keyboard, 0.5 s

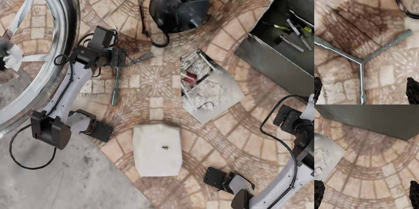R 422 945 105, 19 87 47, 93 1 -38, 94. L -184 1117 356, 15 94 32, 98 -10 -16, 94. Camera 1285, -1 99 15, 100 1 0

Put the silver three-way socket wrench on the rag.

L> d2 f19 s2 k2 j1
